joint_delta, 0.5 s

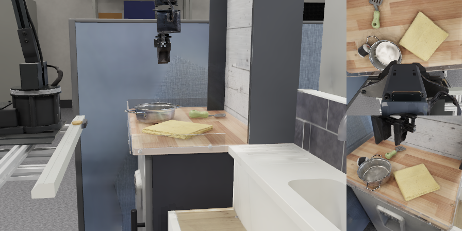R joints 1 -9 28 4 68 5, 254 12 144, 4 6 -100, -13 -99 -7, 29. Camera 163 -786 178, 14 97 -19, 99 -14 0

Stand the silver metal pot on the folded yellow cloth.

R502526623557354475499
